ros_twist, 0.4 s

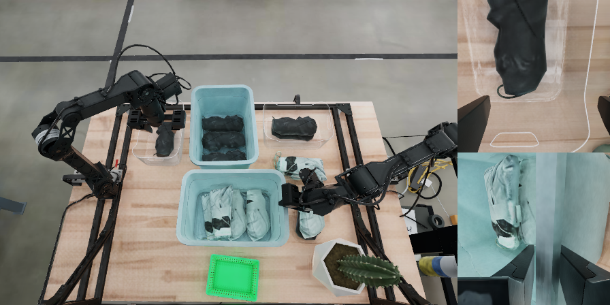R -88 -149 174, 3 68 -73, -2 -73 -68, 16. L 182 252 149, -1 -1 -100, -1 -100 1, 80. Camera -260 7 934, 41 1 -91, 0 -100 -1

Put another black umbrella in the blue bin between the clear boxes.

right_twist: {linear: {x: 0.000, y: 0.000, z: 0.000}, angular: {x: 0.00, y: 0.00, z: 0.00}}
right_gripper: {position: 0.000}
left_twist: {linear: {x: 0.033, y: 0.022, z: -0.033}, angular: {x: 0.04, y: 0.02, z: 0.00}}
left_gripper: {position: 0.080}
